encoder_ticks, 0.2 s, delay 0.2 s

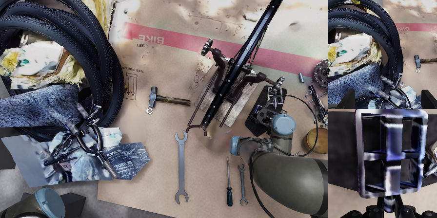R joints -82 -155 -101 -3 78 -66, 650 -485 56, 24 -17 -96, 92 -28 28, 16. L joints -47 -53 -110 -86 71 39, 375 434 752, 49 -1 -87, 0 -100 1, 87. Camera 381 -141 1217, 17 17 -97, 26 -96 -12
1113,283,899,2017,2933,1303,16,1517,1444,800,1071,2856,2497,87

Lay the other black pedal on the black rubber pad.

1114,266,908,2027,2931,1302,0,1517,1444,800,1071,2856,2497,87
